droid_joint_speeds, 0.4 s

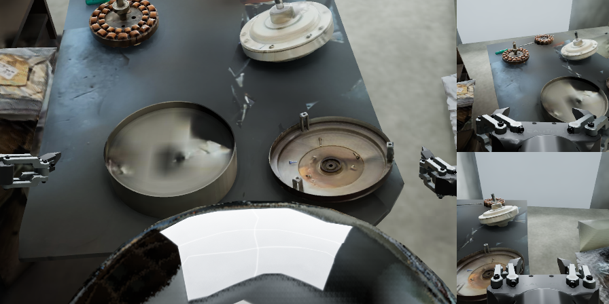R joints -46 44 14 118 65 -41 34, 598 -248 167, 90 8 -43, 9 -100 1, 60. L joints 86 -1 -54 -118 -96 31 -16, 546 328 227, 80 -21 -56, -26 -97 -1, 101. Camera -12 -1 866, 65 7 -76, 5 -100 -5

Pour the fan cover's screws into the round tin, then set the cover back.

[1.04, 0.37, -1.06, -0.60, 0.86, 0.00, 1.20, 0.64, 0.00, 0.00, 0.00, 0.00, 0.00, 0.00, 0.00, 0.00]
